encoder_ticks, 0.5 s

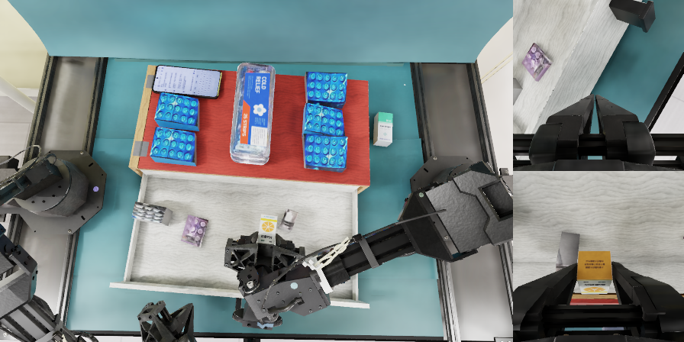R joints 24 37 -18 -25 89 -56, -107 -20 85, 50 -7 -86, 10 99 -3, 34. L joints -57 33 3 39 79 -93, -255 143 48, 60 -34 -73, -78 -45 -43, 0. Camera -163 5 806, 28 0 -96, 2 -100 1
2322,2467,1844,1765,3058,1410,34,1403,2424,2077,2487,2951,987,0

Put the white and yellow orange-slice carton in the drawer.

2313,2548,1810,1764,2999,1434,14,1403,2424,2077,2487,2951,987,0
